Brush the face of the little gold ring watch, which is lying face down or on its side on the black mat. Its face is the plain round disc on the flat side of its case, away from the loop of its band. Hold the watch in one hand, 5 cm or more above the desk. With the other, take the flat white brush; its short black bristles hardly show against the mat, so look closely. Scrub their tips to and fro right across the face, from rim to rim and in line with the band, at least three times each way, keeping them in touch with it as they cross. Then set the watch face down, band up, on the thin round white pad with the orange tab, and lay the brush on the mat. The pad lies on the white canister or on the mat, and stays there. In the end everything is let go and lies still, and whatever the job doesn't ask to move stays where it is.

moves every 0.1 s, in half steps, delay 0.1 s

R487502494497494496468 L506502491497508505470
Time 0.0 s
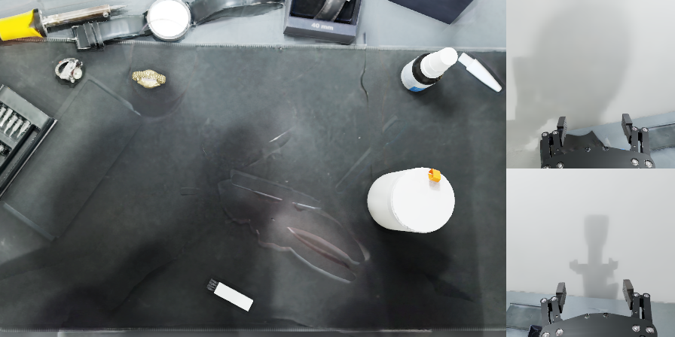C583 R565614323486528595599500514071e576640193 L454617320516528595599497485071e437640191

R475506488493488493469 L513504483496516511470
R462508483490484488480 L516502475495524515480
R455506480489480486495 L520506466491530518495
R451508477489478484500 L520508464492530522500
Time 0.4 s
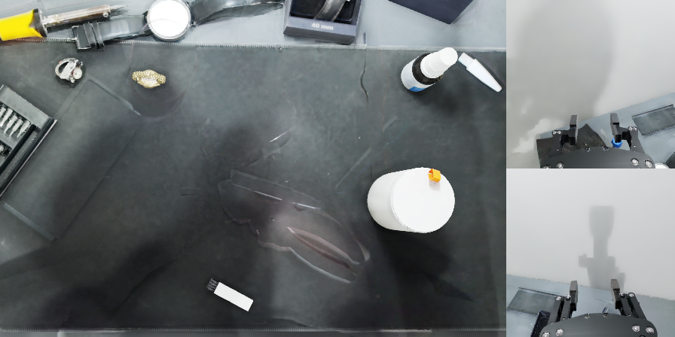C583 R557616319478536591596495526041e581639195 L458618315528535589595505468042e428636190

R453510476487480484500 L523506463492530522500
R448514475487480486500 L525508461492530520500
R446512476489478486500 L525508461492530520500
R444518474489478484500 L526512456492530520500e429446501
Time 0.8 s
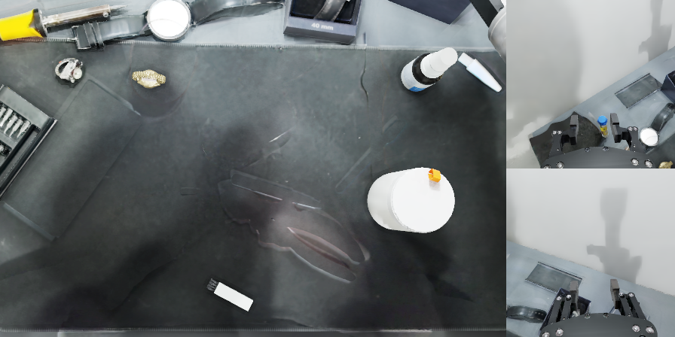C583 R546621313468548582590488541041e590635199 L464620306542546579583515447041e413628190

R446518476489480484500 L526512456494530520500e433444503
R448522475487480484500e604424543 L528514452492530522500
R457526476486480480500e589420552 L531514449492530520500
R457524478488480480500 L533516449494530520500
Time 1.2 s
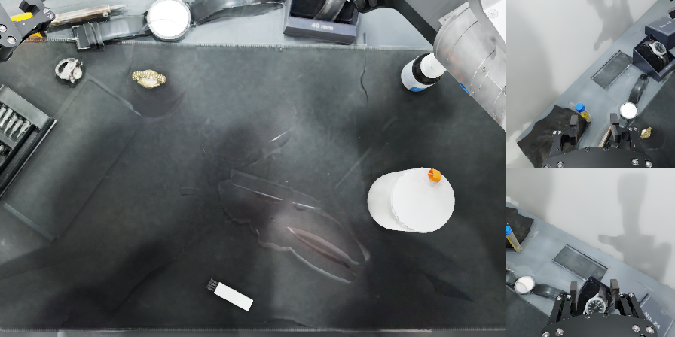C583 R533626307461559571581486557041e602625206 L470624296551557565567522429041e401618191

R455522480490480481500 L533518447492530520500
R452524481491480483500 L534520445492532520500
R452524481491480483500 L534520445494530520500
R474512491494488489500e513452536 L522512467496518511500
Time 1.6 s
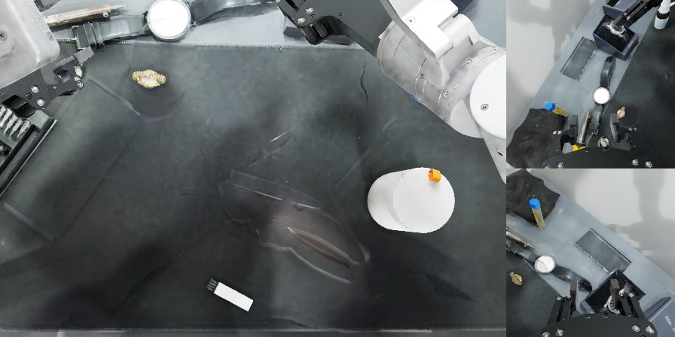C583 R522633301458569558569483570041e608614215 L477628284555568549546525415041e396610194

R477510494496490491500e504460534 L522512467496518511500e487472515
R465520486491484487500 L529520452493524516500e486466521
R469516488494488491500 L523514461496518513500
R470512491495488493500 L523514463496518511500
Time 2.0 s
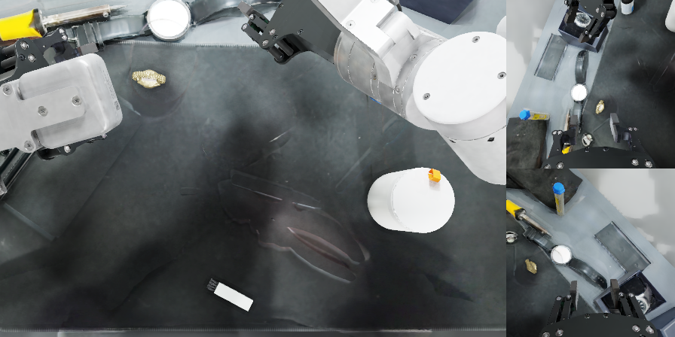C583 R516636298458575551562482576041e608607222 L482631277555574539532525409041e394605197

R462526483490484490500e487460541 L531522449493524516500
R470516490494488491500e491458538 L527516460496520513500
R471510495496488491500 L529516460496520511500
R465520488492484489500 L533524449494522513500
